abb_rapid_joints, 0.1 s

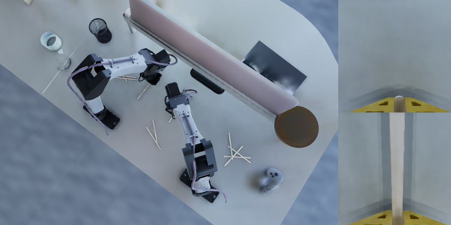R joints 52 122 86 -56 0 52, 236 -2 16, -2 -1 -100, 0 -100 1, 5. L joints -19 108 67 -50 1 -19, 300 201 17, -3 -1 -100, 0 -100 1, 5. Camera 124 -43 964, 9 7 -99, 58 -81 -1
T_ROB_R: MoveAbsJ [52.3,121.5,86.3,-56.2,0.0,52.2], vmax, fine, tool0;
T_ROB_R: g_MoveTo 4.9;
T_ROB_L: MoveAbsJ [-19.4,108.3,66.7,-50.2,1.3,-19.2], vmax, fine, tool0;
T_ROB_L: g_MoveTo 5.1;

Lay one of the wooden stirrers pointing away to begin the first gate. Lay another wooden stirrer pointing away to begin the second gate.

T_ROB_R: MoveAbsJ [52.3,121.5,86.3,-56.2,0.1,52.2], vmax, fine, tool0;
T_ROB_R: g_MoveTo 0.2;
T_ROB_L: MoveAbsJ [-19.6,108.3,66.9,-50.1,0.6,-19.4], vmax, fine, tool0;
T_ROB_L: g_MoveTo 0.0;
